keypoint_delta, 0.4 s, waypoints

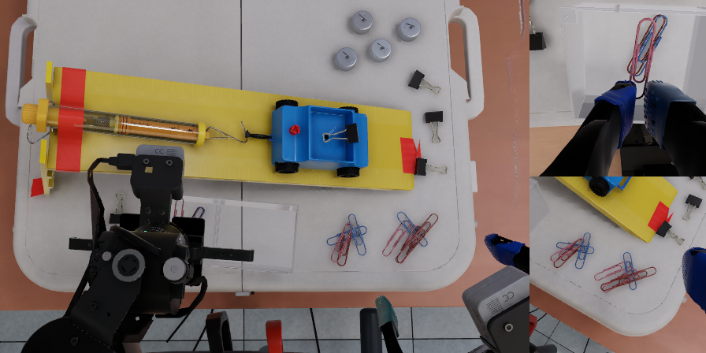R 141 495 -11, -37 62 70, 88 -3 48, 99. L -106 582 26, 0 99 16, 100 1 -7, 9. Camera 638, -2 99 16, 100 2 0

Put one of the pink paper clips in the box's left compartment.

R490508499518503518521509489 L499498501516500500486500502
